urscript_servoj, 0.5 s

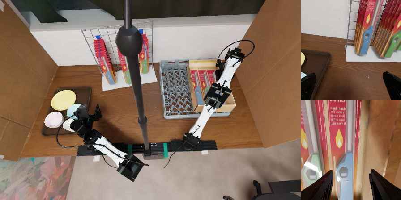R joints -32 135 144 -90 3 -33, 396 -522 190, 11 -15 -98, -1 -99 15, 49. L joints 53 20 8 -1 50 2, 223 337 200, 99 6 -13, 7 -99 12, 91. Camera -186 -19 976, 49 -1 -87, -4 -100 -1
servoj([-0.5613, 2.3548, 2.5184, -1.5711, 0.0591, -0.5781]) # right
rq_move(117) # right
servoj([0.9233, 0.3413, 0.1389, -0.0212, 0.8794, 0.0316]) # left
rq_move(0) # left

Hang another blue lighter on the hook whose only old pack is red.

servoj([-0.5828, 2.3363, 2.4122, -1.5949, 0.0486, -0.5642]) # right
rq_move(114) # right
